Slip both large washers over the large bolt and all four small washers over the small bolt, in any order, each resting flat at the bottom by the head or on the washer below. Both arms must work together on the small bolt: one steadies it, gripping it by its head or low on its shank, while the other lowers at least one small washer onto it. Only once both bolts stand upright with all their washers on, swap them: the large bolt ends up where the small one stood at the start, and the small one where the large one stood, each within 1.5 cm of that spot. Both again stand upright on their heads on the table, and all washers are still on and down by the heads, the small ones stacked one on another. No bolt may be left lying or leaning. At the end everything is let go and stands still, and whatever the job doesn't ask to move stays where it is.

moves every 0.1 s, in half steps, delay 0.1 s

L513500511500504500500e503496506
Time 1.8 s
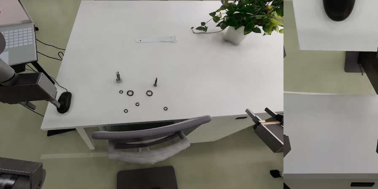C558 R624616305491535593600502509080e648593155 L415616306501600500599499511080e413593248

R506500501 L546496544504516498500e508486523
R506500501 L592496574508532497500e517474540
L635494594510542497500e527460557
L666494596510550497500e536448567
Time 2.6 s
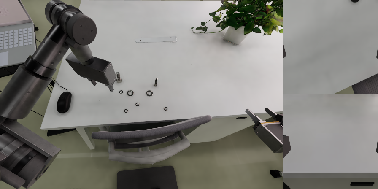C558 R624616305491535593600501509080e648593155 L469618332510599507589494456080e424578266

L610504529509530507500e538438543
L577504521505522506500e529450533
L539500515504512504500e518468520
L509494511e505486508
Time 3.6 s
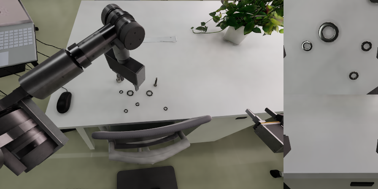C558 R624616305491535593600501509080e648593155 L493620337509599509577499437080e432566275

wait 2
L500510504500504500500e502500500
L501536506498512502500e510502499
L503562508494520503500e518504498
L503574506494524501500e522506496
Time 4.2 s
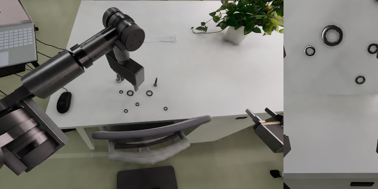C558 R624616305491535593600501509080e648593155 L492624339509599508573499432080e433566275

L502570502494522501500e519508494
L498550500496514502500e514504497
L500520498e506502499
L500504498
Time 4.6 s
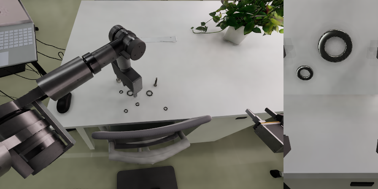C558 R624616305491535593600501509080e648593155 L492636339508600504563498423080e437567274

hold
hold
hold
L500502498500500500463
L500504498500500500463
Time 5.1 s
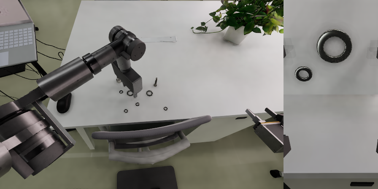C558 R624616305491535593600501509080e648593155 L492637339508600504563498423070e437567274

L500504498500500500483
L500504498
L500506498
L502504498502500500500
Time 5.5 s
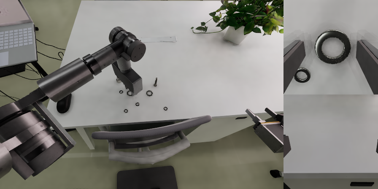C558 R624616305491535593600501509080e648593155 L493637339509600504563498422044e437568274

L502502498
L500504498
L498504500502500498500
hold
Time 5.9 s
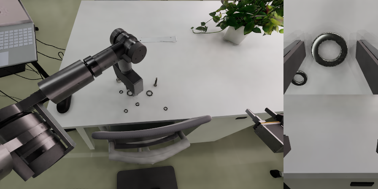C558 R624616305491535593600501509080e648593155 L494638339509599505563498422044e437568273

hold
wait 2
L502502500
L500506500
L500506500
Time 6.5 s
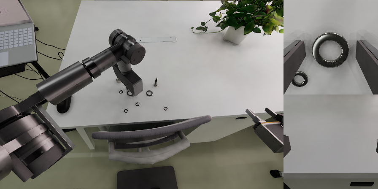C558 R624616305491535593600501509080e648593155 L493638339510599506563498422044e436569273

L500506500
L500504500
L500504500502500500500
L500504500
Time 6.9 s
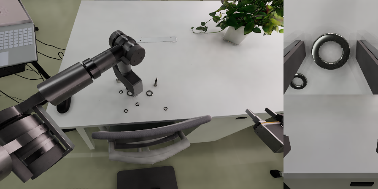C558 R624616305491535593600501509080e648593155 L493639339510599506563499422044e436570273

L500504498
L500504498502500498500
hold
L498504500500500500486
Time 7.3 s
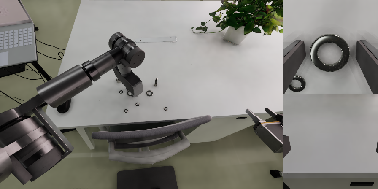C558 R624616305491535593600501509080e648593155 L494640339510599508563499422044e435571272

L500502500500500500486
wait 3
L500500500500500500506
hold
L500488500
L500476500
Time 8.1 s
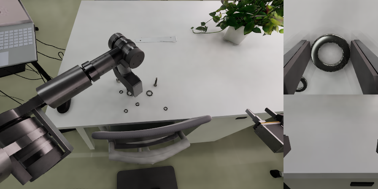C558 R624616305491535593600501509080e648593155 L493639339510599508563500422034e435571272

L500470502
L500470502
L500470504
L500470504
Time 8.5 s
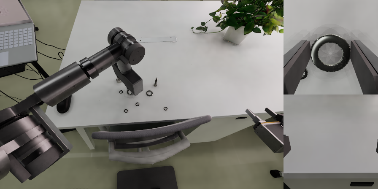C558 R624616305491535593600501509080e648593155 L494635338510599507563499422033e434570273

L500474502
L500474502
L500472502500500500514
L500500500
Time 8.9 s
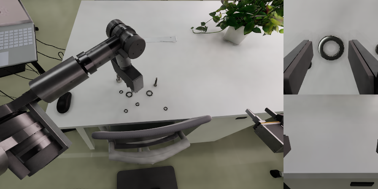C558 R624616305491535593600501509080e648593155 L494629338510599507563499422036e434568274

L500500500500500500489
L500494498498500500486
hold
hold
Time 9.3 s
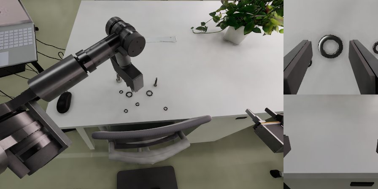C558 R624616305491535593600501509080e648593155 L494628338510599507563499422032e434567274

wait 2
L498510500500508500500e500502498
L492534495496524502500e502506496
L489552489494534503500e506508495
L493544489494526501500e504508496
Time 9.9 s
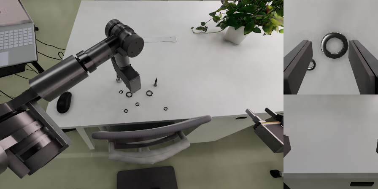C558 R624616305491535593600501509080e648593155 L492632338510599504552499415031e434568274

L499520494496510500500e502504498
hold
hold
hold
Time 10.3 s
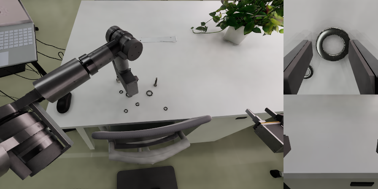C558 R624616305491535593600501509080e648593155 L491637337510600501545497411031e435568274

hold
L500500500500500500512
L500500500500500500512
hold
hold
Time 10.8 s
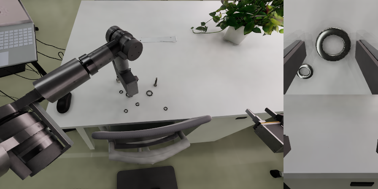C558 R624616305491535593600501509080e648593155 L491637337510600501545497411043e435568274

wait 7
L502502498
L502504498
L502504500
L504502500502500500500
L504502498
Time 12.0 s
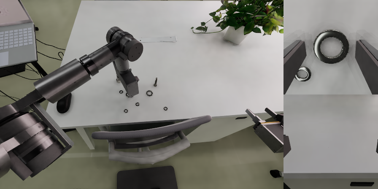C558 R624616305491535593600501509080e648593155 L492637336510599501545497411043e435569273

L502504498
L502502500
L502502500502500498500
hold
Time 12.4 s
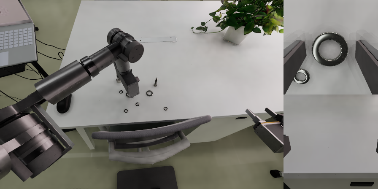C558 R624616305491535593600501509080e648593155 L493637336510599502545497411043e435569273

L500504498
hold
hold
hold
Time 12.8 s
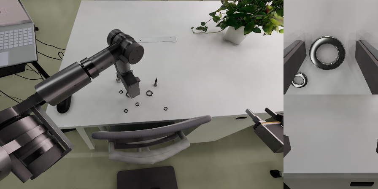C558 R624616305491535593600501509080e648593155 L493638336511599503545498411043e435570273

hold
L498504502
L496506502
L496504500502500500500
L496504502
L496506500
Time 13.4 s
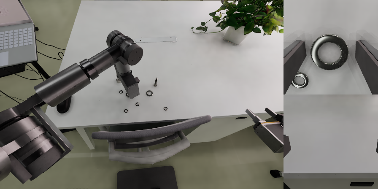C558 R624616305491535593600501509080e648593155 L493639336511599504545498411043e434571272

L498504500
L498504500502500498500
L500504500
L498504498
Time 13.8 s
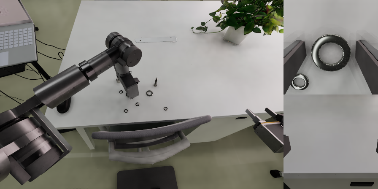C558 R624616305491535593600501509080e648593155 L492639336512599505545499411043e434571272

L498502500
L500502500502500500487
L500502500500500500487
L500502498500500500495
